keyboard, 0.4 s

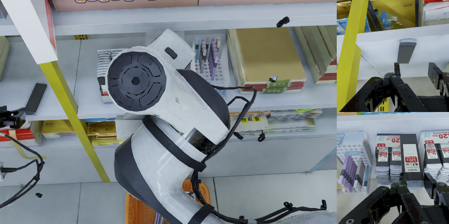R -33 534 417, 0 79 62, -100 2 -2, 32. L -397 644 399, 8 70 71, -99 0 11, 46. Camera 718, 0 85 52, 100 0 0

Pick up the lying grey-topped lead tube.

R> d3 w1 i1 j1 x32 L> d1 f2 w3
